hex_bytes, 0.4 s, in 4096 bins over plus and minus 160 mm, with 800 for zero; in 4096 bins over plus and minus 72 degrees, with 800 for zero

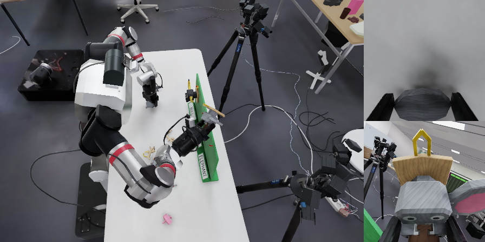R 121 892 602, 75 -15 65, 53 -45 -72, 56. L -222 1247 1029, -1 100 -3, 77 -2 -63, 73. Camera 1285, 0 82 57, 100 0 0

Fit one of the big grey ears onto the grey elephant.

800800800800800800D3B80280F6F97FF803803A1A
